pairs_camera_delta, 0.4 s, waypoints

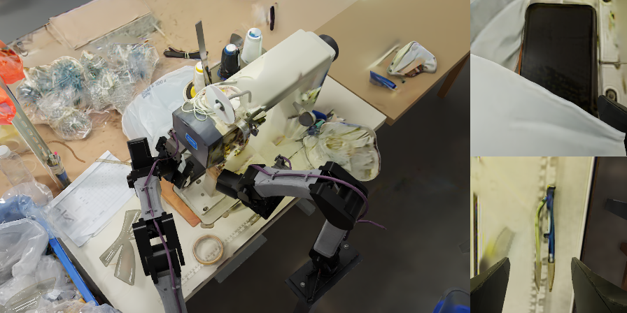R 82 143 1337, 33 6 94, 75 60 -30, 50. L -166 25 1396, 59 -28 76, 70 64 -31, 86. Camera 1255, 0 -55 -84

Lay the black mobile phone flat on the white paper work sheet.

R: position x=+3 y=+1 z=+3 rotation rx=+0.6 ry=+0.3 rz=+0.2 grip=-1 | L: position x=+6 y=+2 z=+1 rotation rx=-0.3 ry=+2.0 rz=+0.1 grip=+1
